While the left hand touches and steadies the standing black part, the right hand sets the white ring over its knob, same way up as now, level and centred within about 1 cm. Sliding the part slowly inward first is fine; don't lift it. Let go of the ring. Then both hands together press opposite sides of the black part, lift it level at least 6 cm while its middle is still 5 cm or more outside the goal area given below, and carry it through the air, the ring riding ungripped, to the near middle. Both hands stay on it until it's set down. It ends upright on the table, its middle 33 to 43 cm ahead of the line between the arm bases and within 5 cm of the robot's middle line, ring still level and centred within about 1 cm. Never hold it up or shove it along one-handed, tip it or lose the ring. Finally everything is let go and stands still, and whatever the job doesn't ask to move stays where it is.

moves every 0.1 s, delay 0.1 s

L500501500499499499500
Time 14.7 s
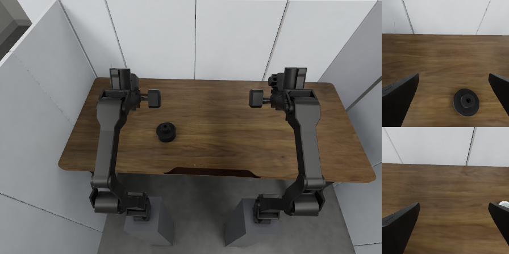C556 R569646383501563578600500499087 L447646386504563577600499495086

L500505501497498496500
L501510502495496493500
L501516503493493489500
L503520504490490486500
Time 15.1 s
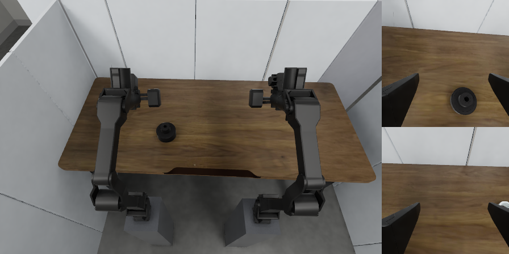C556 R569646383501563578600500499086 L447648386505567574600493500086

L502525504487487483500
L503527504486485482500
L503529502485483481500
L503530502483481480500
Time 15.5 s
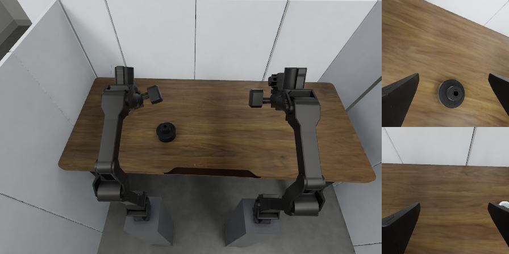C556 R569646383501563578600500499086 L448660388508580560592471526086

L503531500482478480500
L503531499481477481500
L503530498481476482500
L503529497480475483500
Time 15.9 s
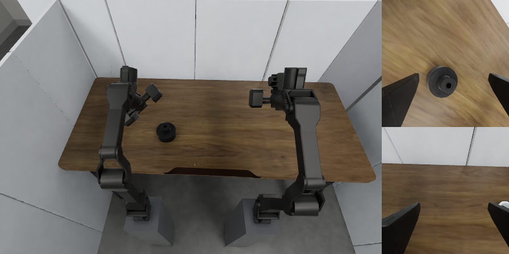C556 R569646383501563578600500499086 L449671388513589543573462557086

L503526496480475485500
L503524495481476486500
L503521495483477488500
L503518495484479490500
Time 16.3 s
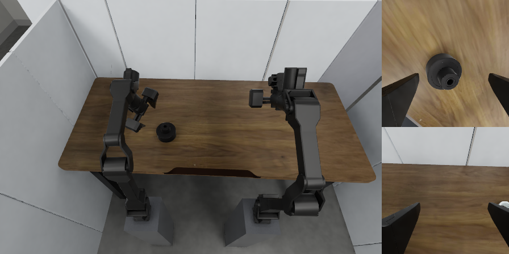C556 R569646383501563578600500499086 L449681386519596523540471587086

L502515496486482493500
L502512496488486494500
L501508497492489496500
L501505499495494498500
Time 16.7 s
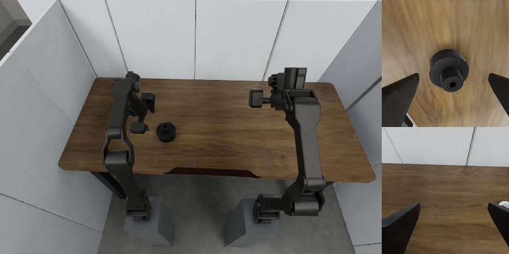C556 R569646383501563578600500499086 L450687385523597510516486598086

L501502500498498499500
hold
hold
hold
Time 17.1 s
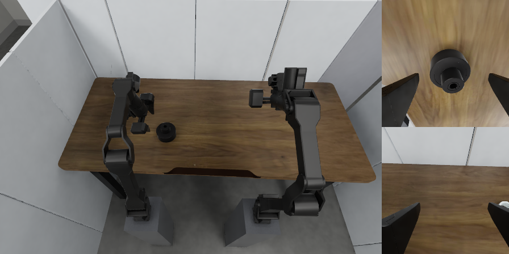C556 R569646383501563578600500499086 L450688384524597508512489599086

hold
R505505505500501500500
R520518518498504500500
R542537532496507499500
R564555538495510499500
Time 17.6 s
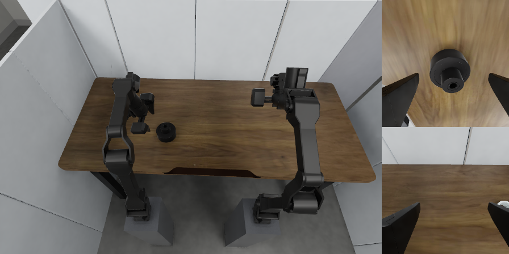C556 R574651388504564577600500495086 L450688384524597508512489599086

R581569533495512500500
R590576520495514501500
R590577505496513501500
R581570492497512501500
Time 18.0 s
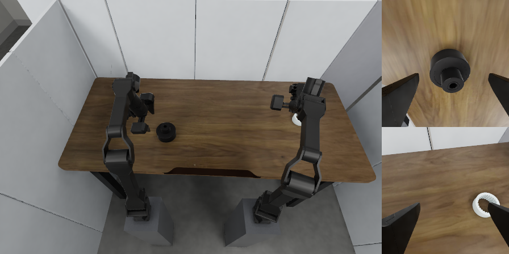C556 R607679397516570570597500477086 L450688384524597508512489599086

R562556485497509501500
R538535487498505501500
R515514495
R502502500
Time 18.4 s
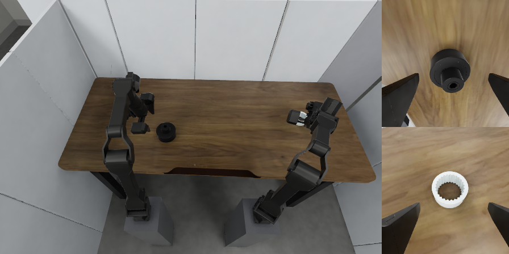C556 R628699391522572565594501467086 L450688384524597508512489599086

hold
hold
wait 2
R502502504 L502505501498500499492
R503506508 L504510502497500498492
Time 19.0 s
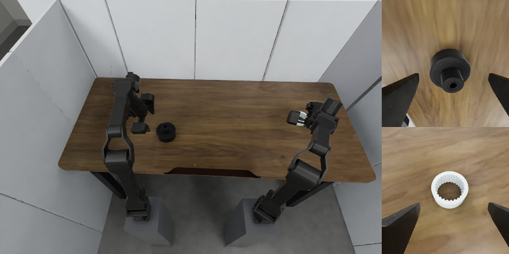C556 R628699392522572566595501467086 L450688384524597508512489599084

R502509510 L505513503496500496490
R502509511 L505514503496501496495
R503509510 L506514503496501496490
R503509511 L505513502496500497500
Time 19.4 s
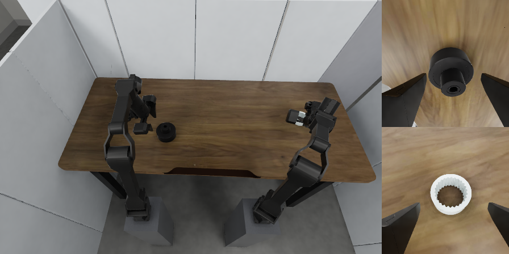C556 R629702396522572566595501468086 L452693385528596502512494599068

R503509510 L505514502496500497491
R502510511 L505514502496500497500
R502510510 L504514502498500498495
R502509510 L503514501
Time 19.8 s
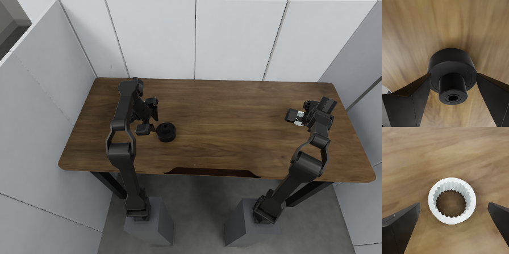C556 R631706400522572566595501468086 L454699386532595497513499599057

R502509509 L502514500
R503510509 L501512500
R501509507 L501507501
R501508505 L501505500
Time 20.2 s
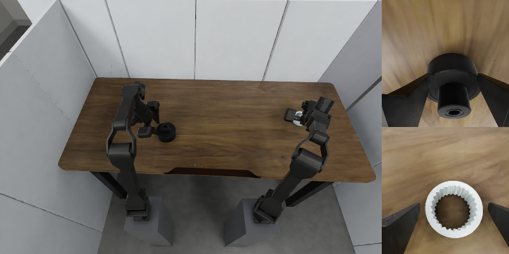C556 R632710403522572566595501468086 L455704386532595497513499599058

R500505503500499500473 L500504500
R501502501500499500473 L500505500
R500500500500499500485 L500503500
R500501500500500500495 L500502500
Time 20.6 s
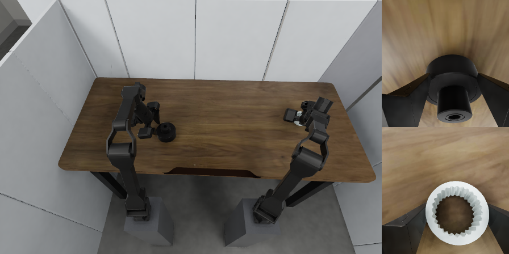C556 R632711404522572566595501468064 L455705386532595497512498599058

R499501500500500500495 L500502500
R499501500500500501495 L500502500
R499494499500500500505 L500502500
R498489499 L500502500
R497488500 L500502500
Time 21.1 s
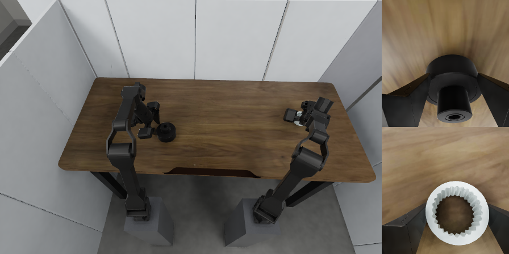C556 R632710404521572566595501468064 L455705386532595498512498599058

R496488500500498500500 L500502500
R494487499 L500502500
R493486499500498500500 L500502500
R493486499501498500500 L500502500
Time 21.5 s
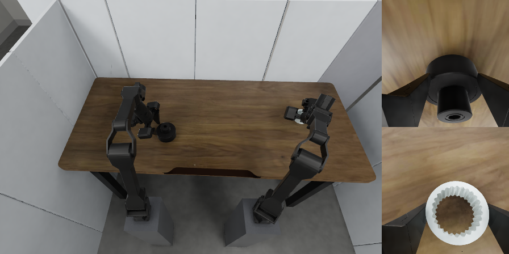C556 R630705403520572566595501470064 L455705386532595498512498599058

R493486499501498500500 L500502500
R496491500 L500502500
R494491500500498500500
R492490499500497500500 L500502500
